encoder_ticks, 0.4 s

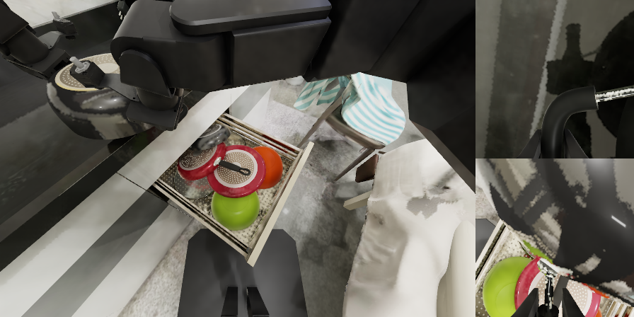R joints -88 -2 91 -103 -78 -19 71, 443 183 84, 19 36 -91, 98 -8 17, 16. L joints 99 -69 -103 87 87 -2 -75, 578 449 75, 20 5 -98, -34 -93 -12, 15. Torso joints 100. Base. Camera 219 23 323, 50 0 -87, 0 -100 0
1045,2026,3082,875,1165,1828,2854,16,3169,1267,874,3035,3033,2027,1196,15,100,0,0,2048

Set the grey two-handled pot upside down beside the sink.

1045,2026,3082,875,1165,1828,2854,0,3169,1267,874,3035,3033,2027,1196,0,100,-4,8,2074
